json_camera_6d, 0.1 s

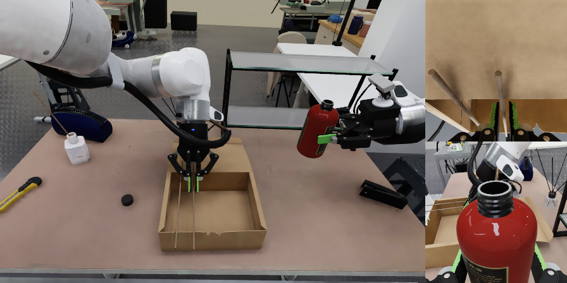R 264 -28 588, -97 12 20, 8 -62 78, 70. L -49 116 599, 0 100 1, 100 0 6, 14. Camera 554, 4 -78 -62
{"right": {"position": [0.264, -0.028, 0.588], "rotation": [-0.218, -0.777, -0.591, 0.080, -0.618, 0.782], "gripper": 0.070}, "left": {"position": [-0.049, 0.116, 0.599], "rotation": [-0.061, -0.015, 0.998, 0.998, 0.000, 0.061], "gripper": 0.014}}

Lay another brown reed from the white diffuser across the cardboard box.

{"right": {"position": [0.264, -0.028, 0.588], "rotation": [-0.218, -0.777, -0.591, 0.080, -0.618, 0.782], "gripper": 0.029}, "left": {"position": [-0.049, 0.116, 0.599], "rotation": [-0.060, -0.014, 0.998, 0.998, 0.000, 0.060], "gripper": 0.020}}
